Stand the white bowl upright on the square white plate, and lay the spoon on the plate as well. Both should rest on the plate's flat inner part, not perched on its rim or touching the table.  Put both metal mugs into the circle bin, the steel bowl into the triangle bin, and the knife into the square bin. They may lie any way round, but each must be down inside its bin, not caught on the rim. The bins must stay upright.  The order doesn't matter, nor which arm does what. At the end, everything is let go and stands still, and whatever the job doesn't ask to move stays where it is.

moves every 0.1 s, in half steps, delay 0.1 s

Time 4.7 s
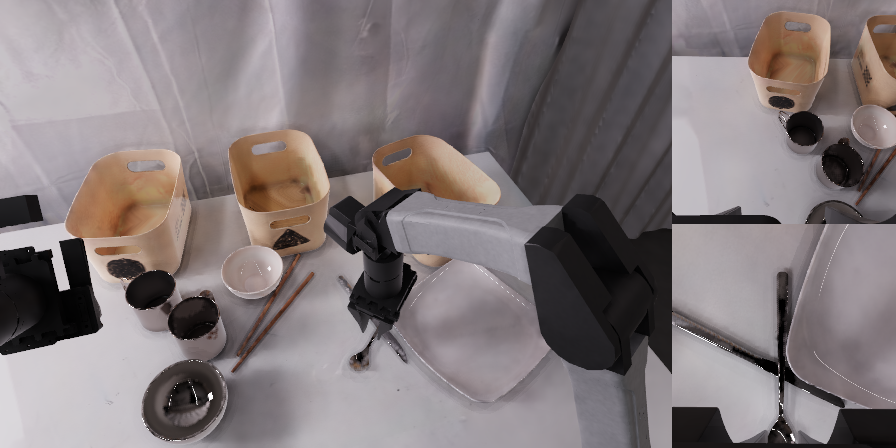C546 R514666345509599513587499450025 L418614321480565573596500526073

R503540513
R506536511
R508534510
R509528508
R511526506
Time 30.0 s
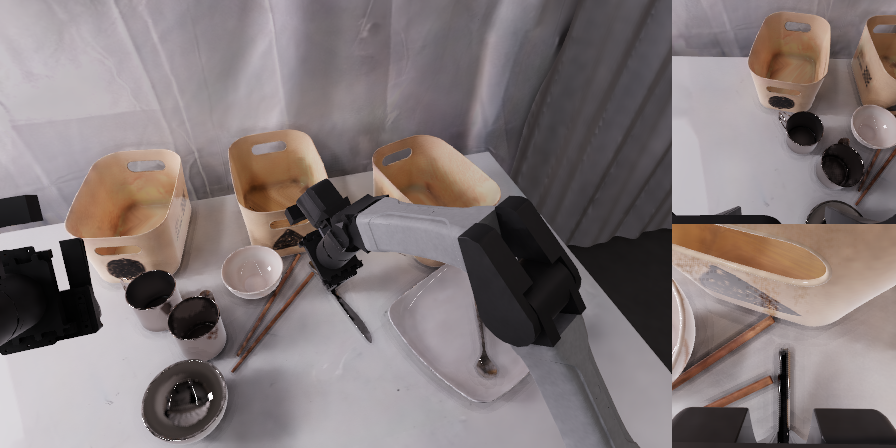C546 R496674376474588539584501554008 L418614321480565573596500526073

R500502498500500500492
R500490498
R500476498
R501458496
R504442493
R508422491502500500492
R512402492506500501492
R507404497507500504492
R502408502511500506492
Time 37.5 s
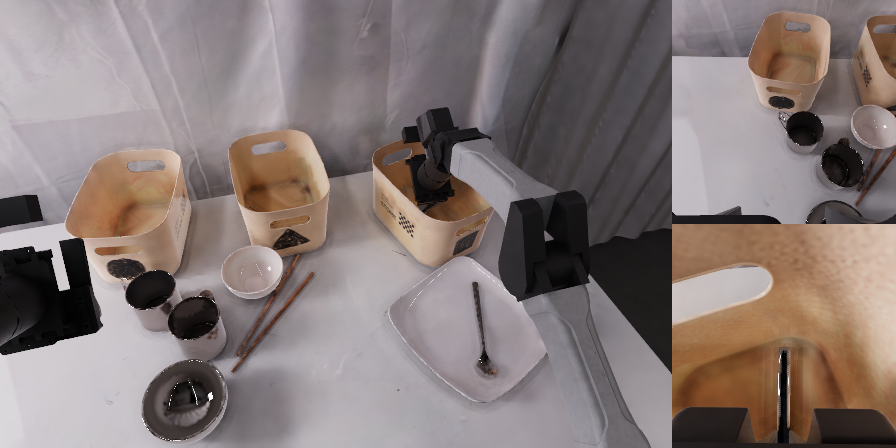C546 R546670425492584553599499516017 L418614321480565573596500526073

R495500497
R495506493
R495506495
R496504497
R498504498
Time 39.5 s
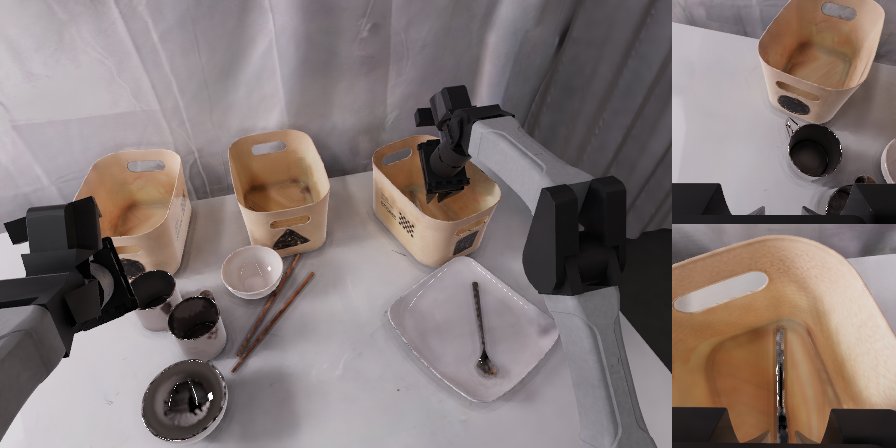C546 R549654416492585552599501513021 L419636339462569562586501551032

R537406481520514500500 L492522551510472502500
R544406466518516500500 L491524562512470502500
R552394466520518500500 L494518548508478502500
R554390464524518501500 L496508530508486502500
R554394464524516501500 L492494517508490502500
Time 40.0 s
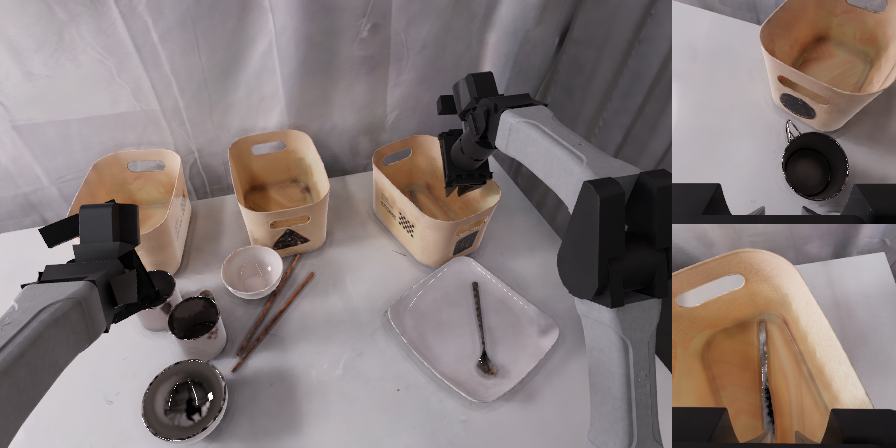C546 R556643409496583556600500506021 L419644346455569557579501561032

R556408458522516501500 L494486517508494502500
R558418457520516500500 L495488515506494501500
R559426453518516500500 L495490513505496503500
R561430451518516500500 L496494509
R563432450521516498500 L499502504
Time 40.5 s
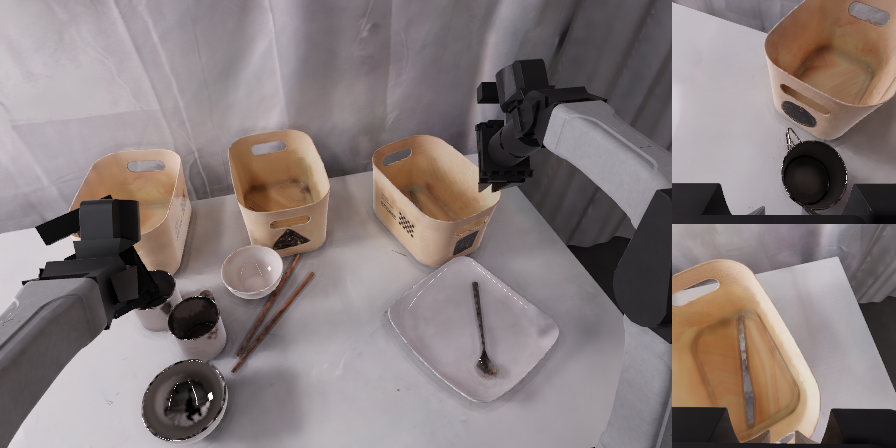C546 R567632398500580560600501498021 L418642347452567558577500564032

R562434447521516498500 L500506502
R564438448519514498500 L502506502
R563440450519514498500
R566446448519514498500
R564450446517512497500 L502496500
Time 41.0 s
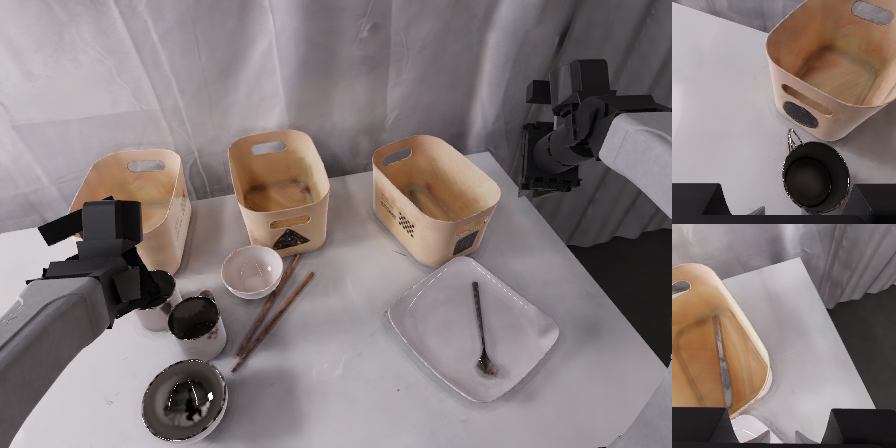C546 R580625387506577564599501488021 L418643347452567557576500564032

R563452443517510495500
R560452445517510495500
R559454443517508495500
R556454446515508495500
R549458451515506497500
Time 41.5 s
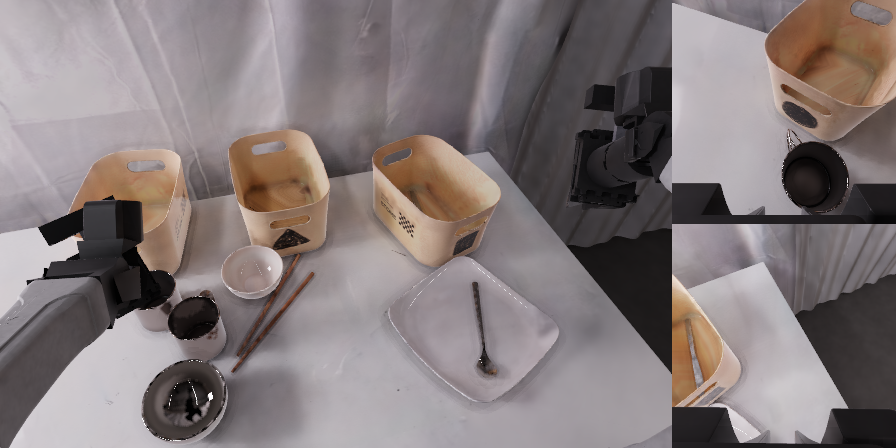C546 R594620375514573567598501478021 L418643348452567557577500564032

R537466461513502497500
R526474464509500496500
R519478469509500496500
R516480473507500497500
R513480474507500497500
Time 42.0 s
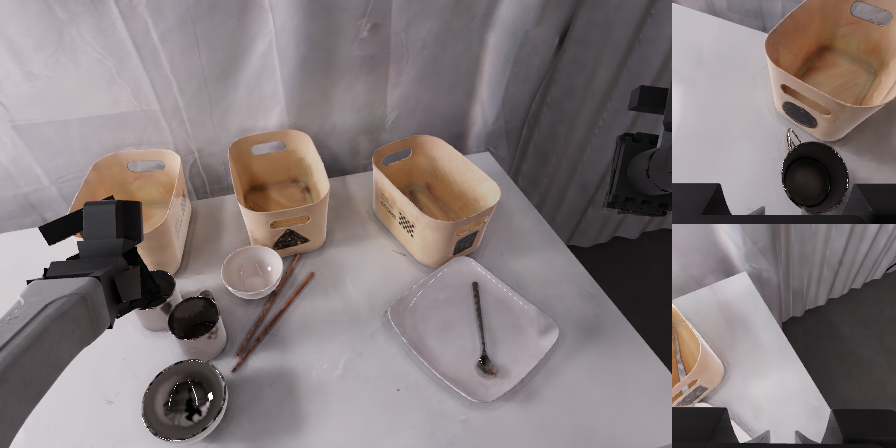C546 R602616368518570569596501474021 L418643348452566557577500564032

R511480476507500497500
R507482475507498497500
R507484475505498497500
R509484475505500497500
R506486479
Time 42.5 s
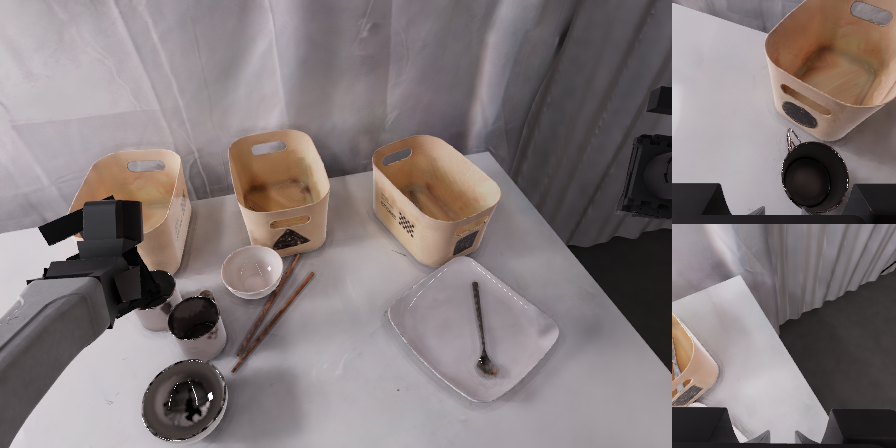C546 R605614366519568570596501472021 L418643348452566557577500564032

R502488480
R497490483
R495492485
R495492485
R495492485
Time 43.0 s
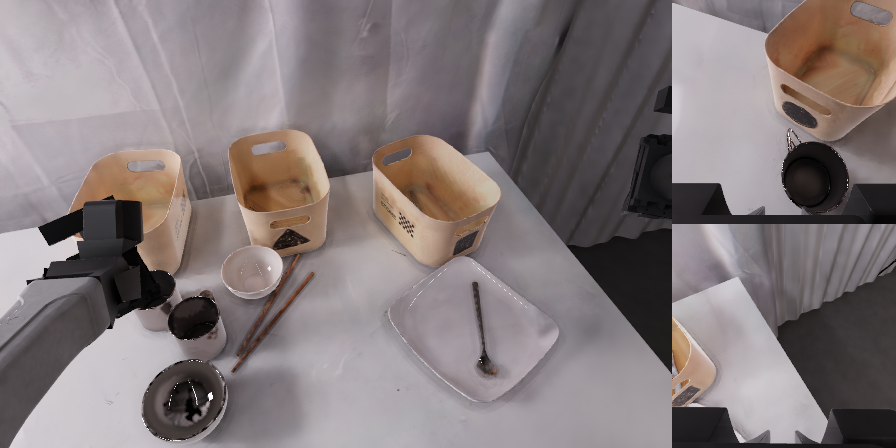C546 R606613365520568570596501472021 L418643348452566557577500564032

R496492489
R497494495
hold
hold
hold
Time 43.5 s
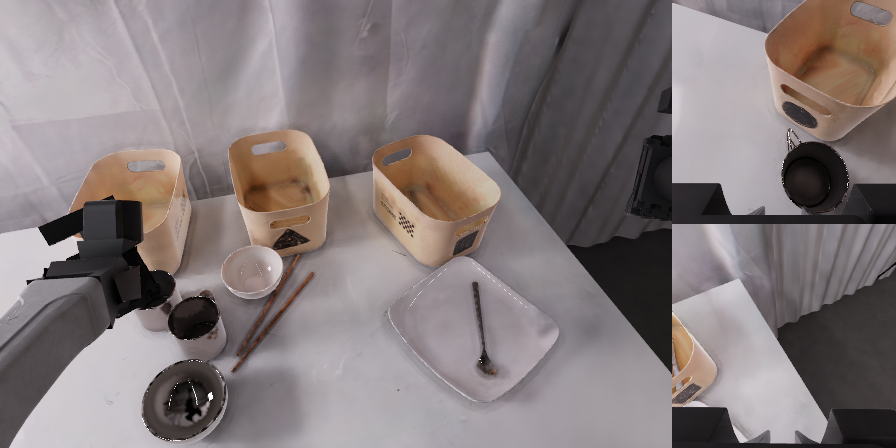C546 R606612363520567572596501472021 L418643348452566557577500564032

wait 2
L483514521
L467530540
L469534543
L465558542
L469568532494502499500
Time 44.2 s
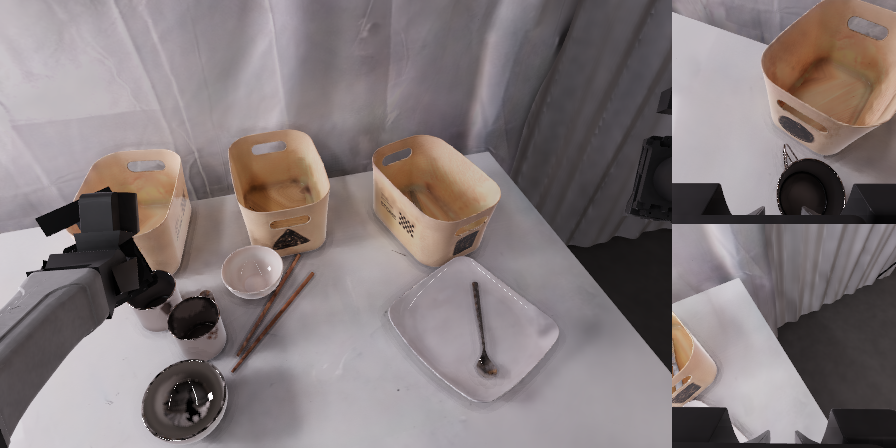C546 R606612363520567571596501472021 L415643353451564559576499565032

L475564532495504497500
L481560525
L488554520
L491550514
L494554511
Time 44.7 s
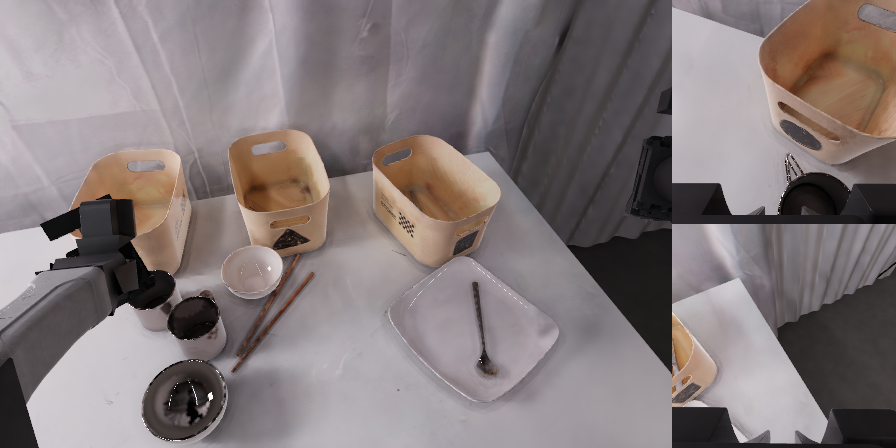C546 R606612363520567571596501472021 L411649357451565559576499565032

L493556503494502499500
L493562496492502498500
L493564493490500498500
L494570489490500498500
L495572487488500498500
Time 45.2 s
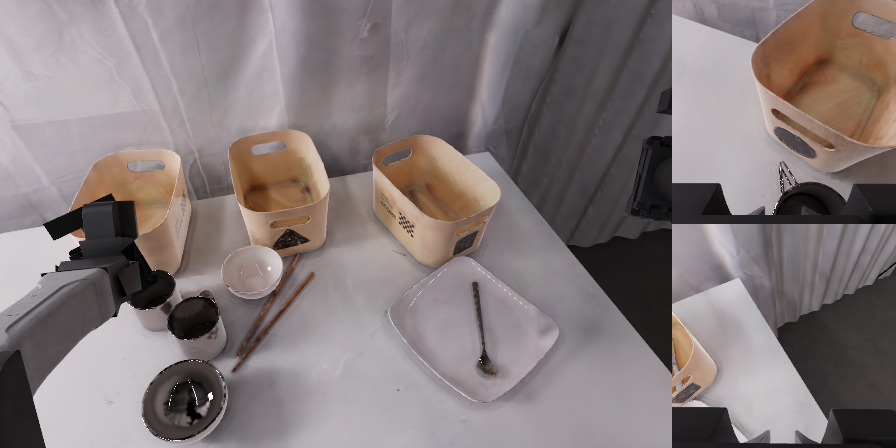C546 R606612363520567571596501472021 L411650359451563561577497564032

L495568485488500498500
L495560487488500498500
L495554487488500498500
L495552487488500498500
L495554487488500498500
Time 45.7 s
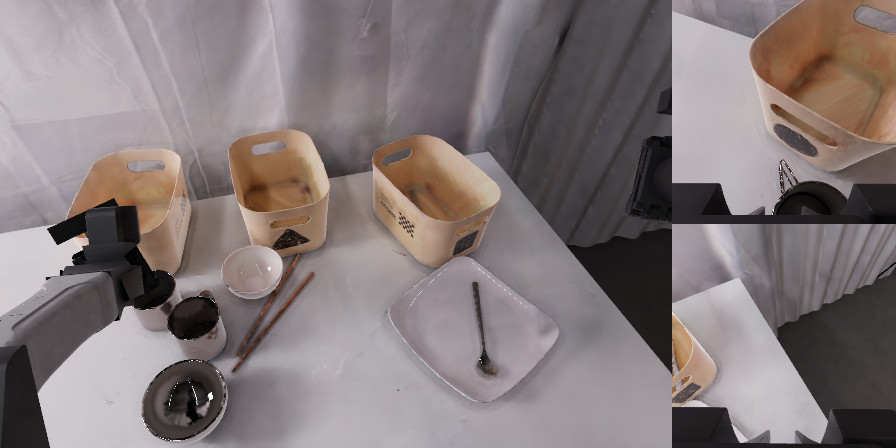C546 R606612363520567571596501472021 L411653359451563561577497564032

L495554487488500498500
L495548485488500498500
L498532487492502498500
L501510496
L502496502
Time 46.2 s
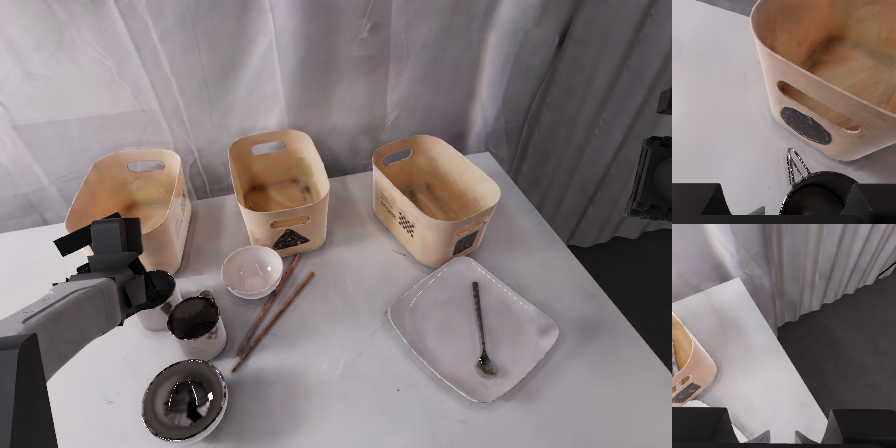C546 R606612363520567571596501472021 L410660357452567557577501564032

L501492504
L502494502
L500494502
L500494502
L500494500
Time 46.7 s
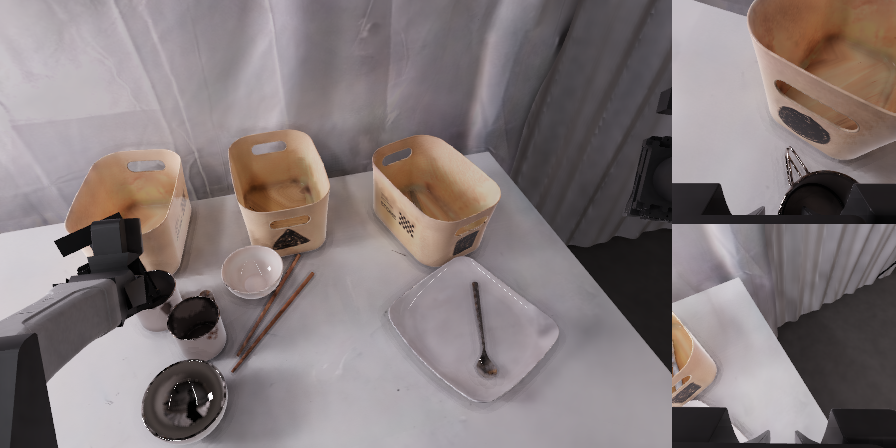C546 R606612363520567571596501472021 L411660358452566558577500564032

L500496500
L500496500
L500496500
L500496500
L500496500500498500468
L500496500500500500468
L500496500500500500482
L500498498500500500495
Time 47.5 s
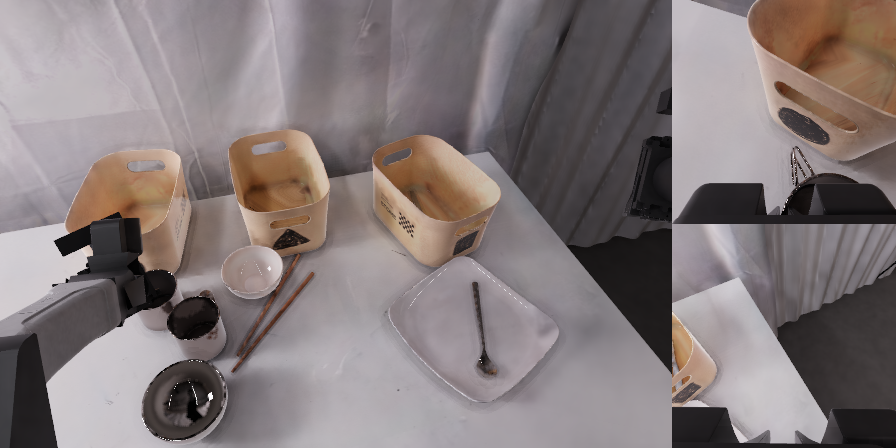C546 R606612363520567571596501472021 L411660358452566558577500564006

L500498498500500500495
L500498498500500500495
L500486498
L500476498
L498458498
L498440498502502500495
L496422501505506503495
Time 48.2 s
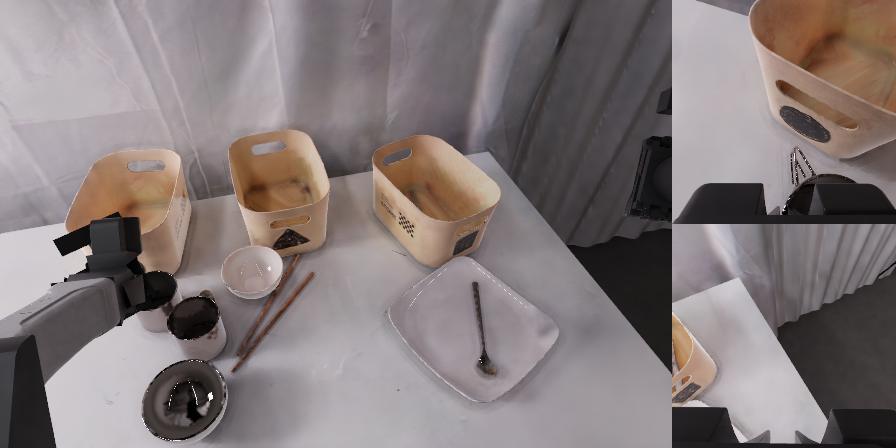C546 R606612363520567571596501472021 L411659357453567557577501564006

L493408503509508504495
L493422507509506504495
L496442511509504504495
L498464510506502501495
L498476508
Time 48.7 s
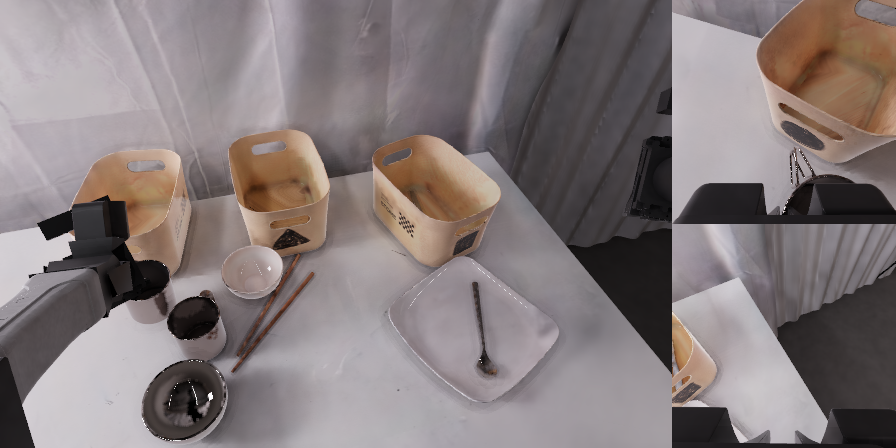C546 R606612363520567571596501472021 L410650356453566559579501561006

L498476508
L500474512506502501495
L498474512508502502495
L498480510506500501495
L499486506
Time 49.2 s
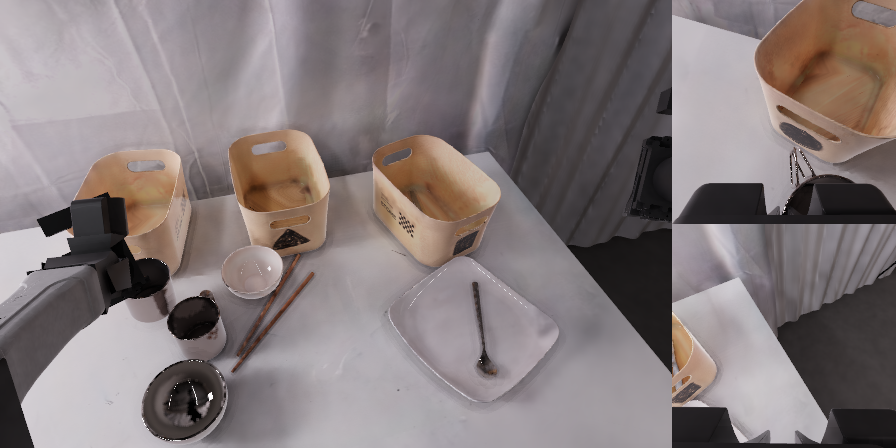C546 R606612363520567571596501472021 L410649356454566560580501561006

L499488506
L500494502
hold
hold
hold
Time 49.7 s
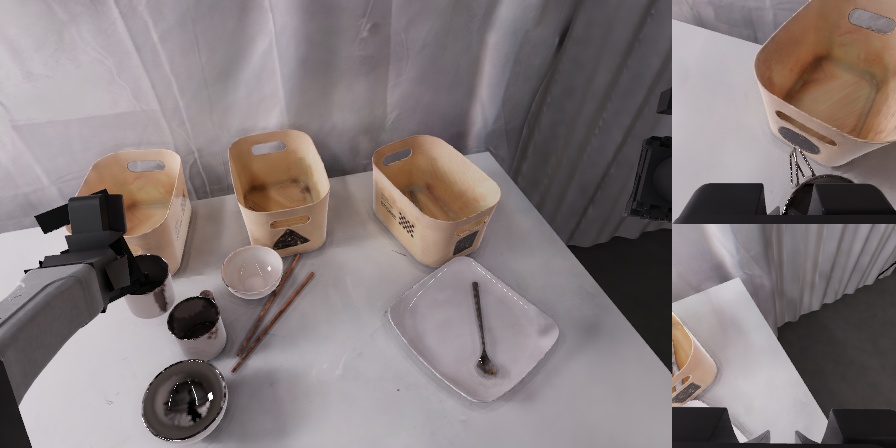C546 R606612363520567571596501472021 L410647357454565560580501560006

hold
L497464495504506503495
L496430491505510505495
L494394489505516505495
L492374488505520507495
L491378502503524507495
L492398511497526505495
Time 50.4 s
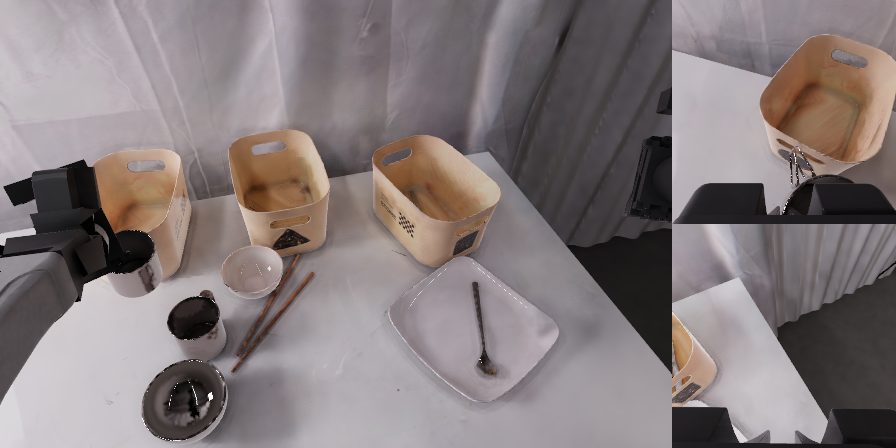C546 R606612363520567571596501472021 L408628357455558568583499556006

L486434536489526504495
L484462560485526503495
L482510578479522502495
L484552578476520499495
L485574572474518499495
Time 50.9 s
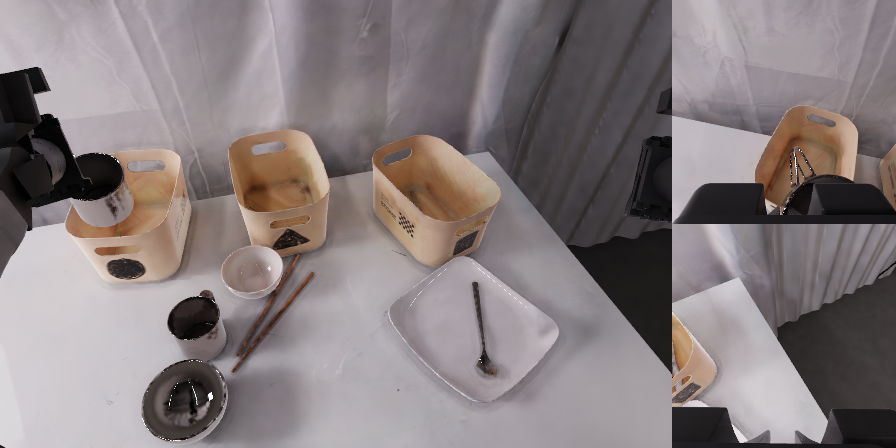C546 R606612363520567571596501472021 L403602369460547579589500546006

L483580572477516501495
L480574578483514503495
L481572574487512503495
L480588567487512505495
L480608559482512507495
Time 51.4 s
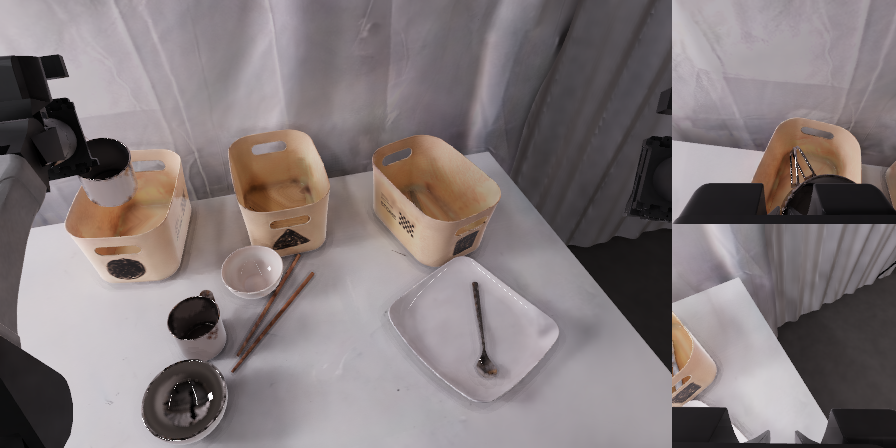C546 R606612363520567571596501472021 L399606385464548580592504539006

L481616553482512509495
L479624551482512510495
L481628545482514510495
L479624545483514513495
L485596536488512510495
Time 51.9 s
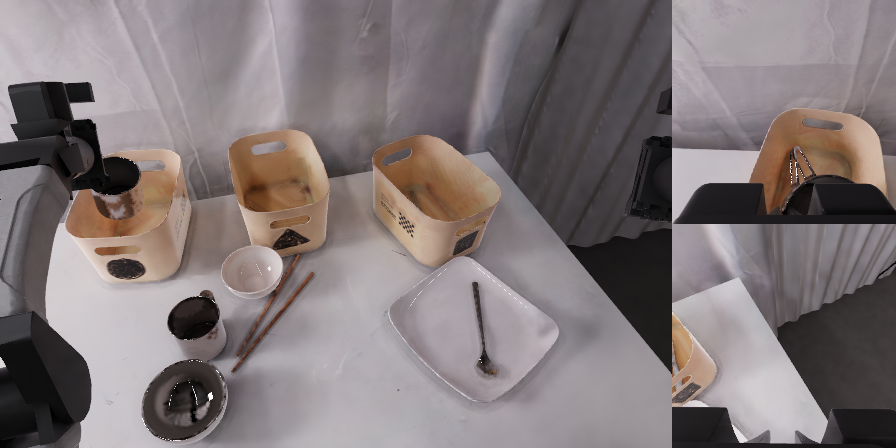C546 R606612363520567571596501472021 L395621393466552578594512532006

L486600530488512510495
L488600526486514509495
L488606526486516509495
L492608521484512507495
L493614513481512504495
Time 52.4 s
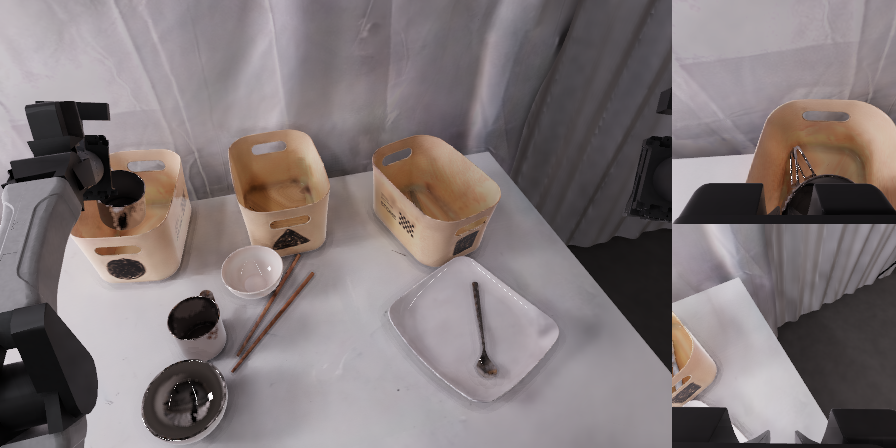C546 R606612363520567571596501472021 L393630397468553578595520526006

L496610509479510504495
L498606508481510504495
L496602507481510502495
L499588506484508501495
L499582506485508501495
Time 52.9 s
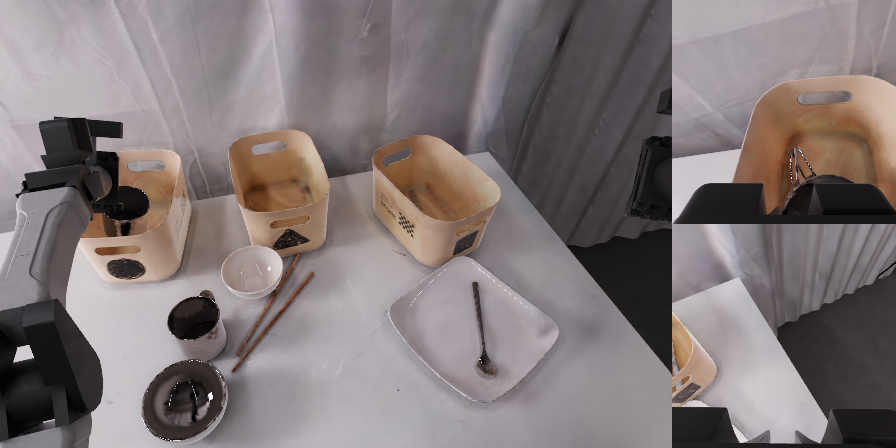C546 R606612363520567571596501472021 L392639398470557576595524520006

L499576506487508502495
L499572504487508502495
L499574504485506501495
L499580504485506501495
L500580502486506499495
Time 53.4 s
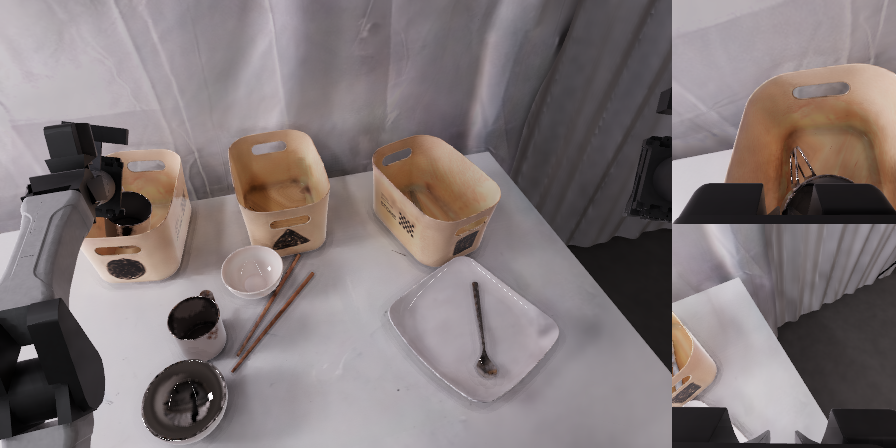C546 R606612363520567571596501472021 L392642398471558576595527516006

L500576498486504497533
L502568498488504498533
L500568498488502498528
L501570496486502497507
L501572494484502497500
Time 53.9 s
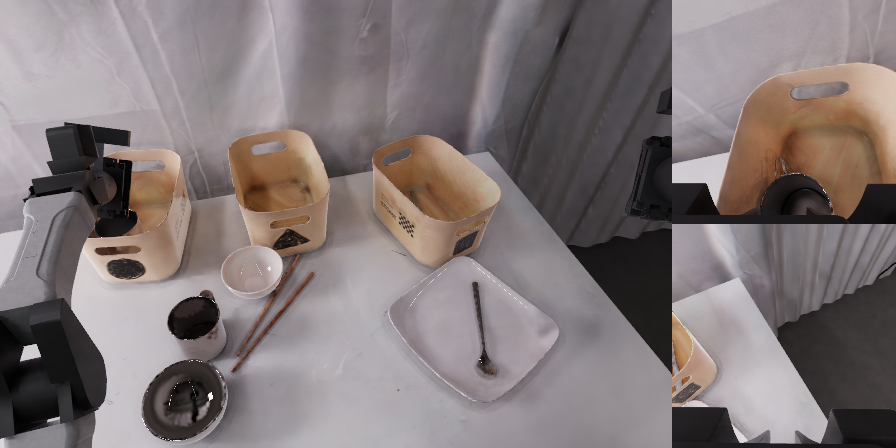C546 R606612363520567571596501472021 L392643399471558576595527515040

L501570494486502497500
L501558494488502498500
L501532494492502498500
L500508498
hold
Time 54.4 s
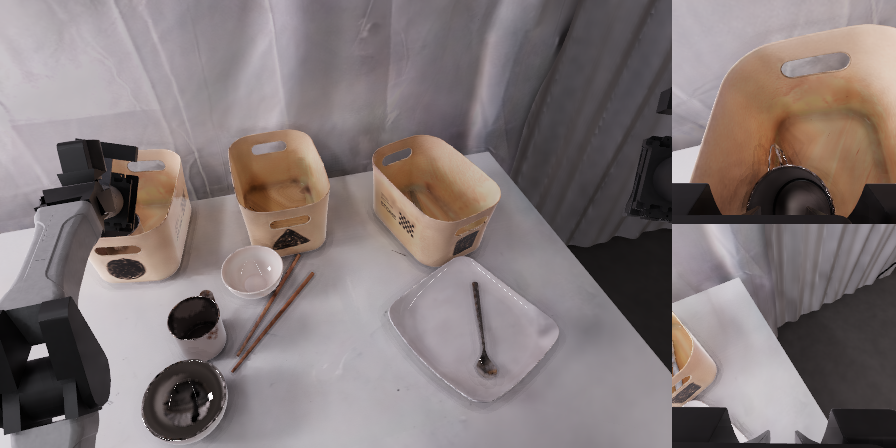C546 R606612363520567571596501472021 L392652399473562573595527512039

L502496498
L502496498
L500496498
L500494500
L500494500
L500494502
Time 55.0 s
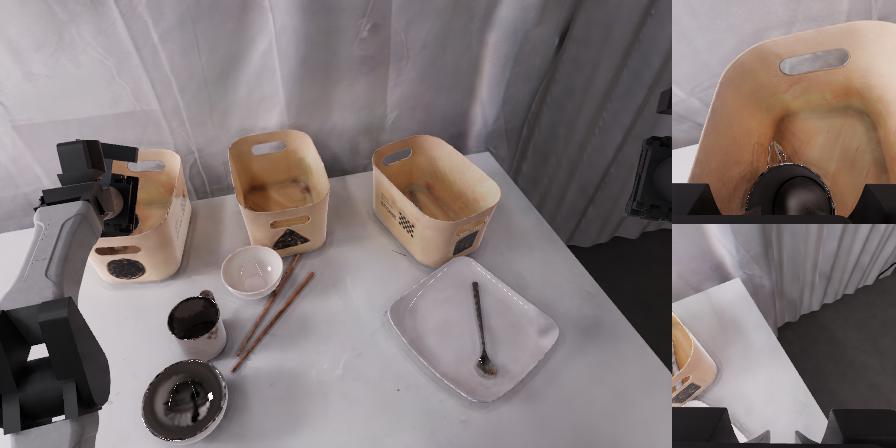C546 R606612363520567571596501472021 L392652398473563573596527512039

hold
hold
hold
hold
hold
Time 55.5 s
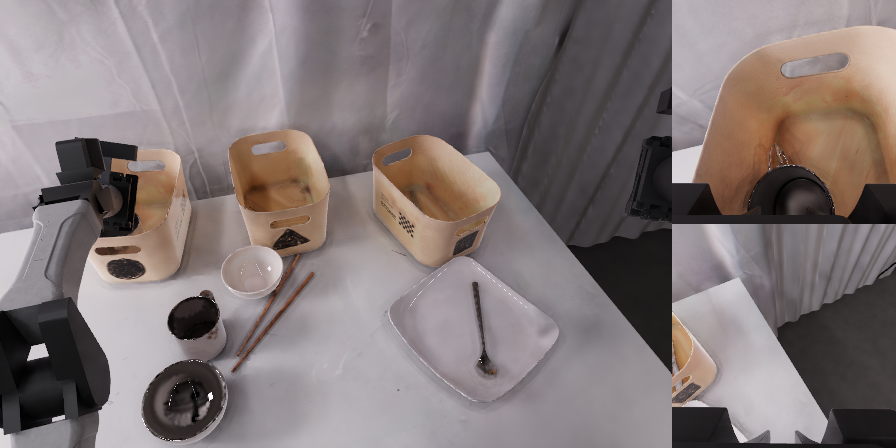C546 R606612363520567571596501472021 L392651398473563573595527512039

L503480495
L505460487
L511430478503508496500
L514404470506516493500
L528374455506528491500
L537350440510536490500
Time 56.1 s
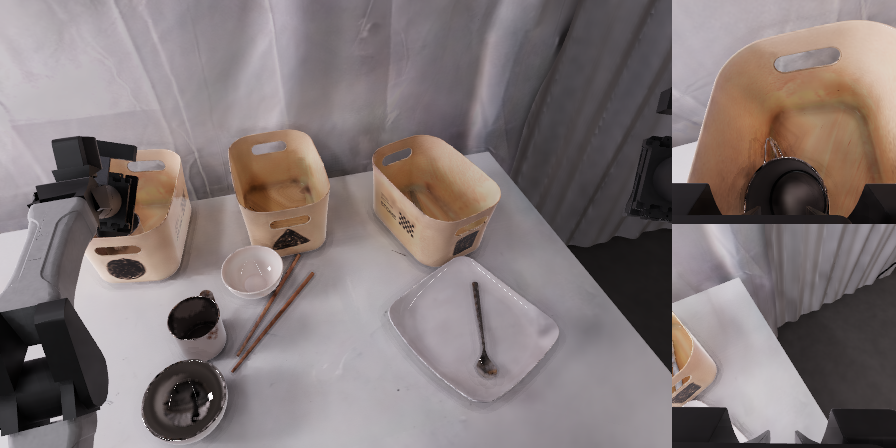C546 R606612363520567571596501472021 L393650396478566572597524507039

L549360428508540489500
L558386426506542491500
L558422436502538492500
L563460431496538491493
L565482423492540490493
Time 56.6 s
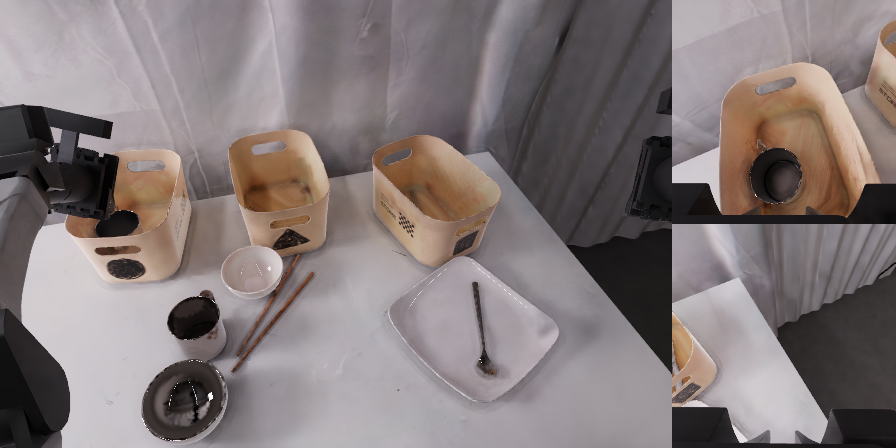C546 R606612363520567571596501472021 L400629385498564577597519487036

L554488427491534492500
L552484427495534493500
L554482427499536494500
L551482433499532496500
L552488433499534496500
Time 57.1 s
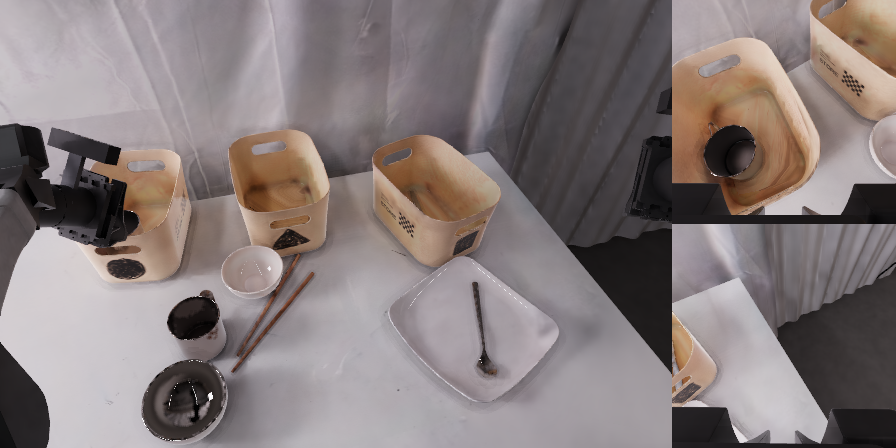C546 R606612363520567571596501472021 L409633372518570569594510466032

L554496434499536496500
L551502431499532496500
L551506431499534496500
L548504436501532496500
L545500442501530496500
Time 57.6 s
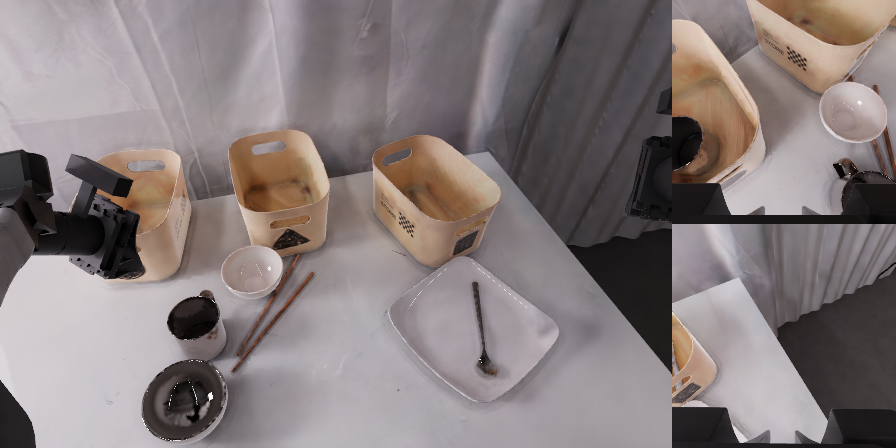C546 R606612363520567571596501472021 L418638360534572560585503448032

L534494454502524498500
L531490459504520499500
L528488463506518499500
L528486465506516499500
L524484470506514499500
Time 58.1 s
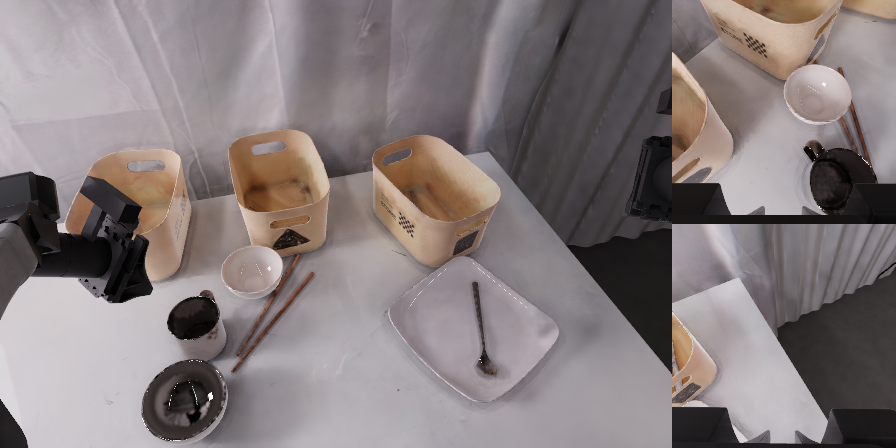C546 R606612363520567571596501472021 L423642353543573553578500437032

L522484474506512501500
L521484476504512501500
L521484476504512499500
L521484476504512499500
L521486476504510499500
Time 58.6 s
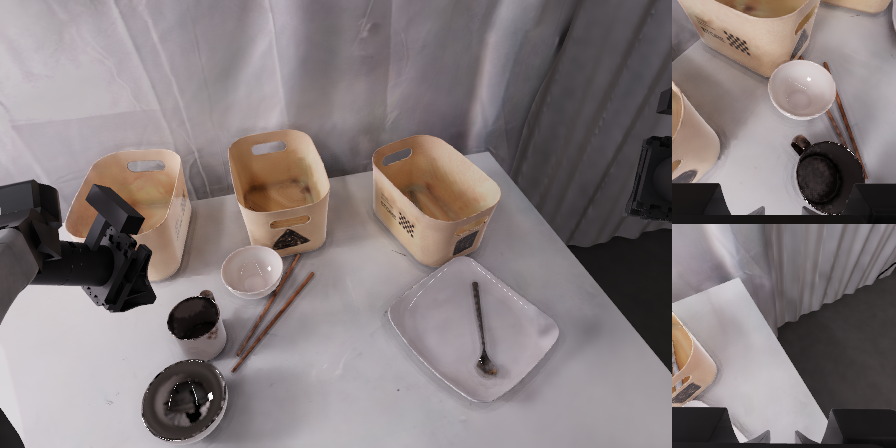C546 R606612363520567571596501472021 L425644350547572550574499432032

L517484479504506501500
L514478482506504501500
L513476488506504501500
L513474488506502501500
L512476490506502501500
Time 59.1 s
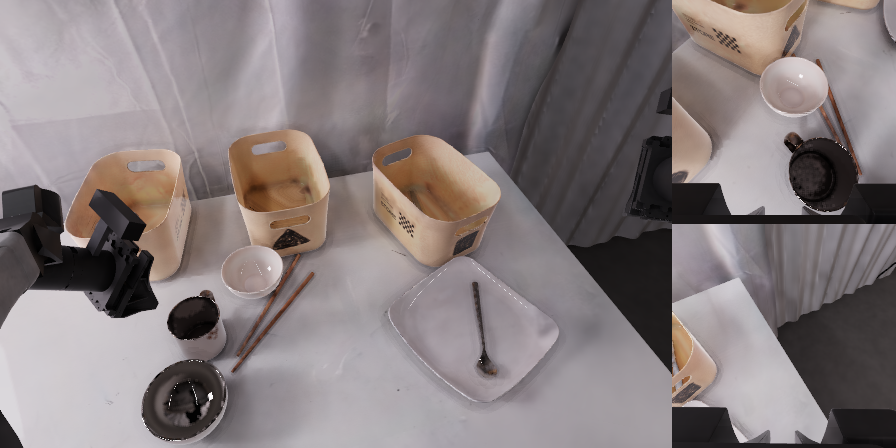C546 R606612363520567571596501472021 L426645349549572549572498430032

L512476490506502501500
L508478491
L505486497
hold
L502506500
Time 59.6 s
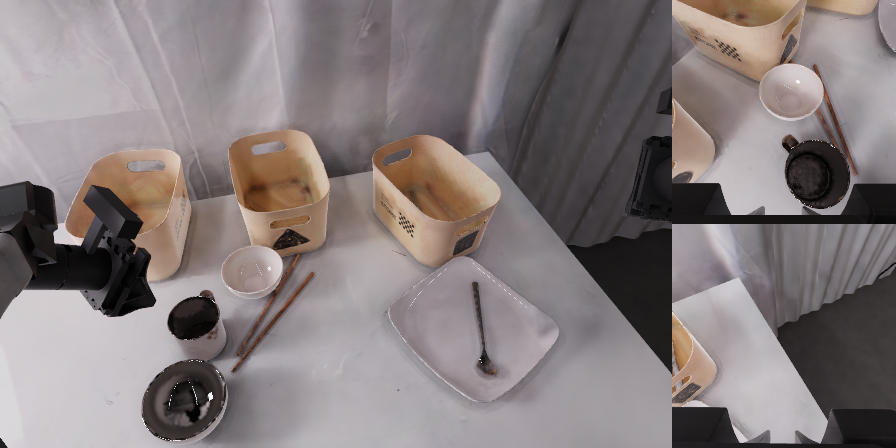C546 R606612363520567571596501472021 L427641347548571551572501430032

L502508500
L500506500
L500504502
L500504502
hold
L500504502
hold
L500504502
L518520520
L536536536
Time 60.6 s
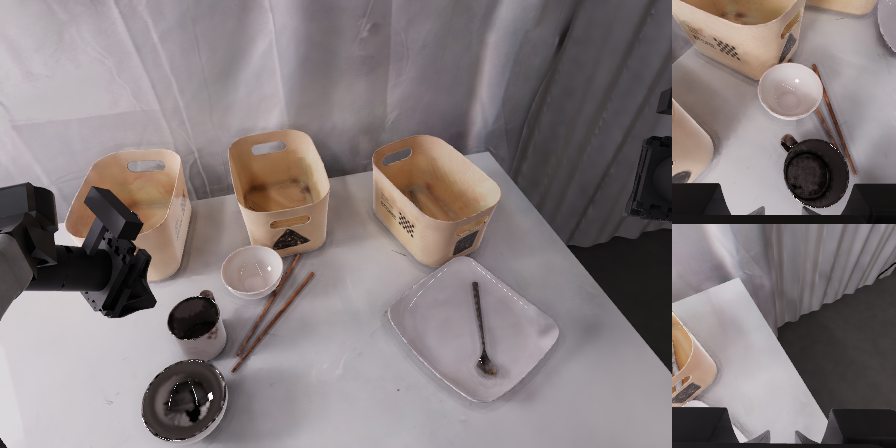C546 R606612363520567571596501472021 L427641347548571551572501430032

L537538536
L531552537
L516554534498494502500
L506550530498492502500
L498550522497492504500
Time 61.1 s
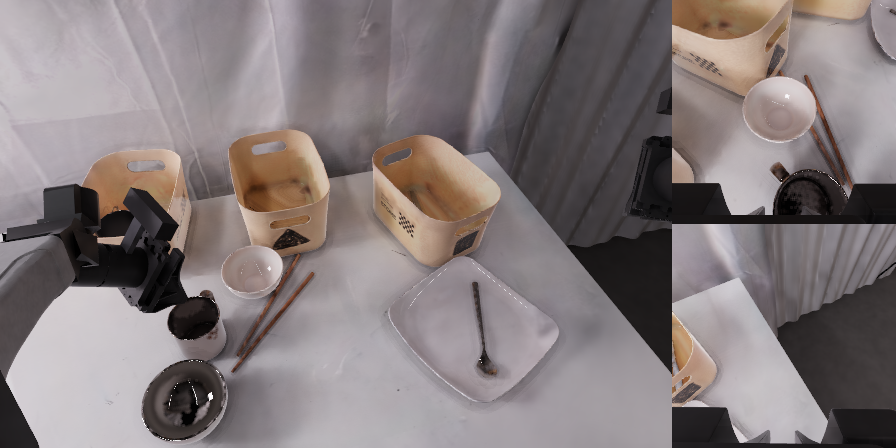C546 R606612363520567571596501472021 L436647353552570550568501427032

L491546516497492504500
L491544513497494504500
L492540511497494504500
L492536509497494504500
L493534507497494504500
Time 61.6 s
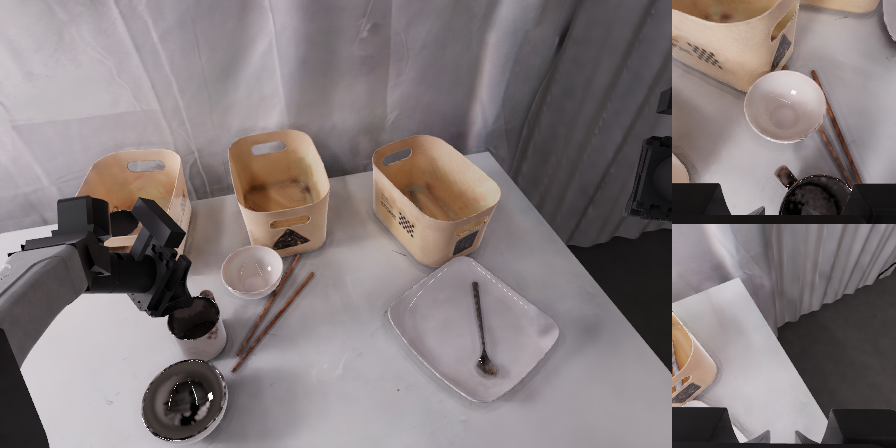C546 R606612363520567571596501472021 L436653355551569551569501428032

L491534504495494503500
L491536504495494503500
L489536502495494503500
L489530502495494503500
L489524502495494503500
